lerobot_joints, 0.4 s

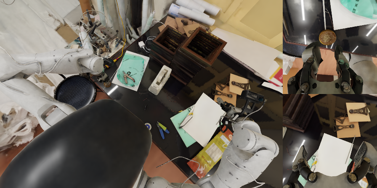R joints -28 -31 68 -99 -21 7 75, 560 -353 214, 78 21 -59, 26 -97 0, 120. L joints 90 23 -95 -127 -34 40 -67, 282 335 62, 0 0 -100, 12 -99 0, 31. Camera 179 -47 786, 23 16 -96, 59 -81 1
{"right_j1.pos": -27.5, "right_j2.pos": -30.7, "right_j3.pos": 68.3, "right_j4.pos": -99.3, "right_j5.pos": -21.4, "right_j6.pos": 6.9, "right_j7.pos": 74.7, "right_grip.pos": 100, "left_j1.pos": 89.8, "left_j2.pos": 22.8, "left_j3.pos": -95.2, "left_j4.pos": -127.2, "left_j5.pos": -34.0, "left_j6.pos": 40.2, "left_j7.pos": -66.5, "left_grip.pos": 26}

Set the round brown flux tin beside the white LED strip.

{"right_j1.pos": -27.5, "right_j2.pos": -30.7, "right_j3.pos": 68.3, "right_j4.pos": -99.3, "right_j5.pos": -21.4, "right_j6.pos": 6.9, "right_j7.pos": 74.7, "right_grip.pos": 100, "left_j1.pos": 96.6, "left_j2.pos": 20.9, "left_j3.pos": -95.4, "left_j4.pos": -127.5, "left_j5.pos": -32.5, "left_j6.pos": 40.5, "left_j7.pos": -60.3, "left_grip.pos": 56}
